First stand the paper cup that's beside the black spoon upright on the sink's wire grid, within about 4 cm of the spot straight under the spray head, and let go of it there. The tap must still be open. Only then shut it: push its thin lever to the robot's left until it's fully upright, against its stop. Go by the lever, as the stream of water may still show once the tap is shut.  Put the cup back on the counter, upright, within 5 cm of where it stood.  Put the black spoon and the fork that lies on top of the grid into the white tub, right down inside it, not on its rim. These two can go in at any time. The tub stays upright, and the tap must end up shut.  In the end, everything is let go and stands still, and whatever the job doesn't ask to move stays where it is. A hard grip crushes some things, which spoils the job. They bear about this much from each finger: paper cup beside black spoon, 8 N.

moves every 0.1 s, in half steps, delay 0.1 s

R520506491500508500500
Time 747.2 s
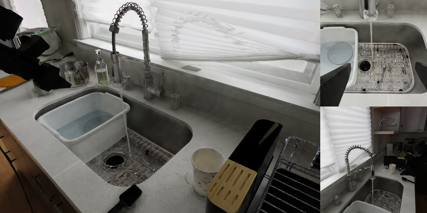C531 R428561389548566557577499436086

R541514482500516500500
R578526466502528500500
R600532457502536500500
R613536452502542500500
R613538450502542500500
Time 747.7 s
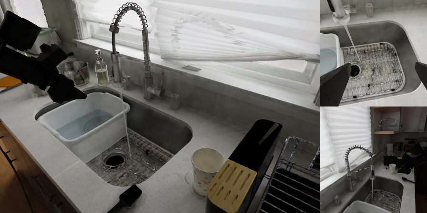C531 R447567381561566544559499420086

R615538448502542500500
R617538448500542500500
R617538450500542500500
R615536450502542498500
R615536450502544498500
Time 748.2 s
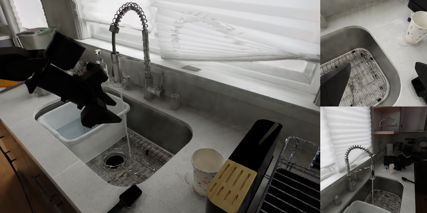C531 R473577369572566522530499405086

R615538450502544500500
R615540450502542500500
R613540452502538498500
R612546456500534498500
R608550459500530498500
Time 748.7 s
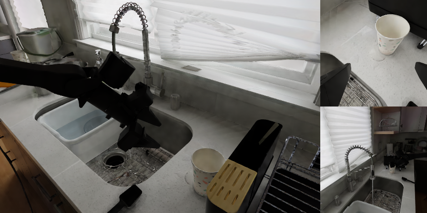C531 R505589355576565493492499400086

R592548469500520500500
R575546478502512500500
R551534489
R530524494
R514510497
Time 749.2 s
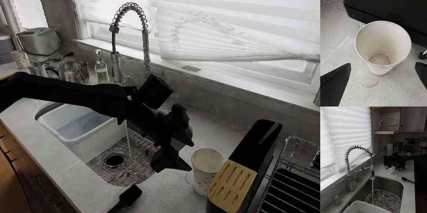C531 R520599350574565485481499402086

R506500498
hold
hold
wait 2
R514514493
R529528489498498500500
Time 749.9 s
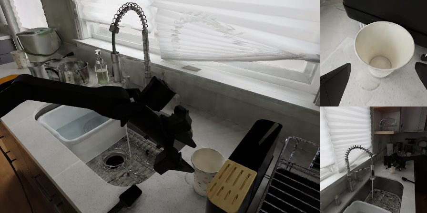C531 R522600350575565486481500402086

R541540488
R549542488
R540530492
R528520497
R512508499
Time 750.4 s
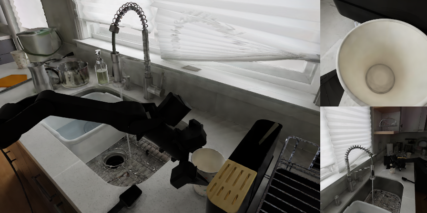C531 R532610347574565486482499402086

R504502500
hold
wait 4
R500500500500500498489
R500500500500500498489
hold
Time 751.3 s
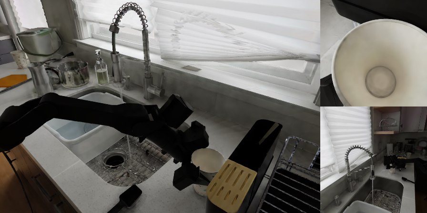C531 R532610347575565486482499402075

hold
hold
hold
R494488502
R490468503
R488456503
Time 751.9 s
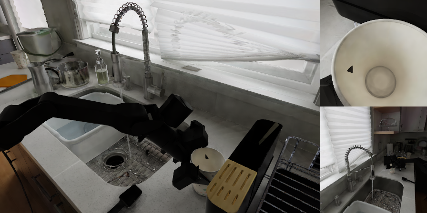C531 R532609347575565486482499402075

R486448503
R488460501
R492472500
R498488500
R500496498
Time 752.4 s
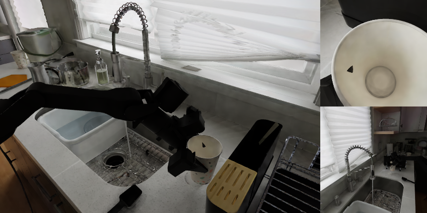C531 R529599348575565486483499401075

R500498496
hold
hold
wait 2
R487498515500492500500
R472500535500480502500
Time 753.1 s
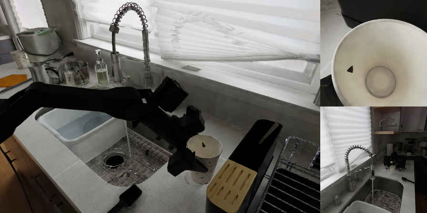C531 R529599348575565486483499402075

R451500560498464500500
R434502581498450500500
R425502588498446500500
R423500590498444500500
R421502590498444500500
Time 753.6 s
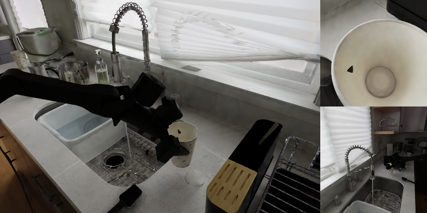C531 R513598367574565517523499403075

R419504590498444500500
R419506592498442500500
R419506592498444498500
R421524596498446498500
R425540598498450500500
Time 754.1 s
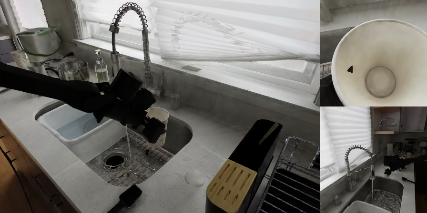C531 R493600391558565549566498425075

R437562595500460500500
R443580589500468500500
R454594584500474500500
R458598580500478500500
R460596580500478500500
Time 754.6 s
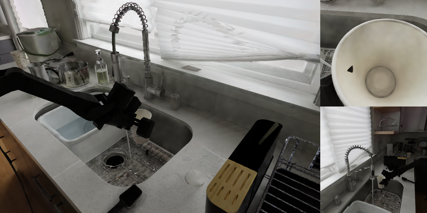C531 R479620413542565564584498446075

R460598578500480500500
R460600576500482500500
R462604572500486500500
R469606560500490500500
R471610551
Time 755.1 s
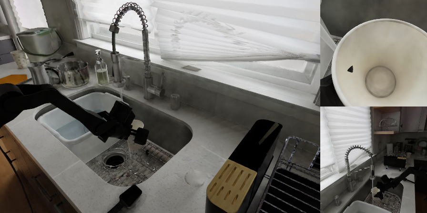C531 R470643429533565569591499458075

R482594533
R491578518
R498554508
R502538502
R500518502
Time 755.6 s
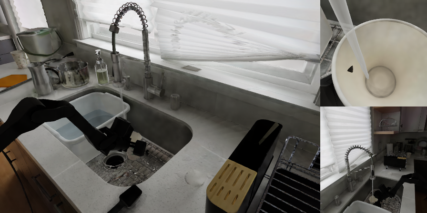C531 R467663435532565569591498459075

R500506502
hold
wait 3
R498502498500500500511
R498502498500500500511
R498502498500500500506
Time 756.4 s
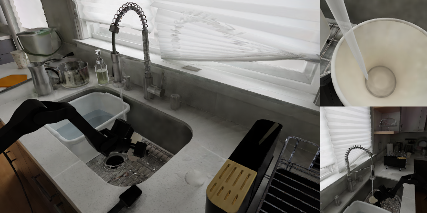C531 R467664435532565569591498459087

hold
hold
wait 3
R493484482
R484466463
R473442435498502500500
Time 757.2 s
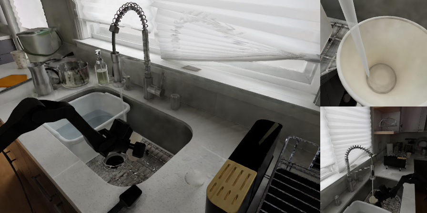C531 R465662433532565569591498459086

R468424414
R479408407494508504500
R497400406490514505500
R513398407488518507500
R519400407486520507500
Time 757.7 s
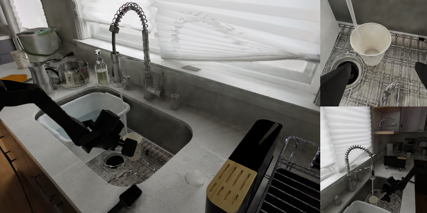C531 R462640412535569563588499453086

R521400407486522509500
R521400405486522509500
R515408399488520509500
R512418390490518509500
R508438378490514507500
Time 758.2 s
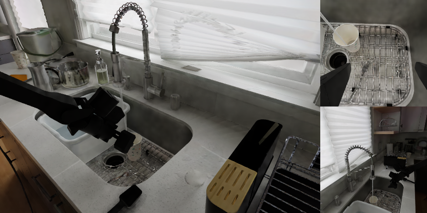C531 R467614385540579547577499436086

R505448372490512507500
R497470368492510506500
R491484363494506506500
R489498363494504506464
R487502363494504504464
